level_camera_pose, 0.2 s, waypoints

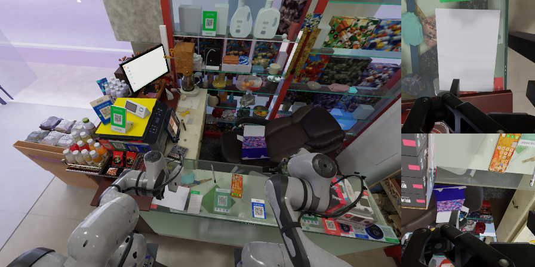R 356 736 399, 1 90 44, -100 -1 3, 89. L -191 941 393, 0 100 0, -22 0 -97, 88. Camera 1117, 1 76 65, 100 -1 0
R589684350501590544400499503089 L452735348500600500478500403088

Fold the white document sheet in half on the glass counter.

done
